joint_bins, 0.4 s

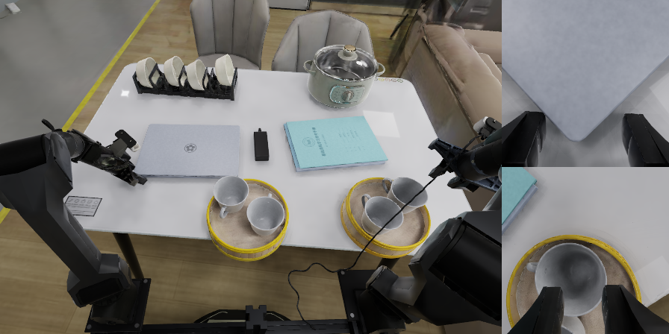R joints -46 70 -64 15 65 -3, 228 -431 205, 38 -5 -92, -59 -78 -20, 24. L joints 23 109 -58 -36 45 92, 337 353 21, 30 -30 -91, -69 -73 1, 50. Camera -134 1 695, 60 0 -80, 3 -100 2

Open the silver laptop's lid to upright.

128 128 128 128 128 128 69 123 130 125 129 126 122 119
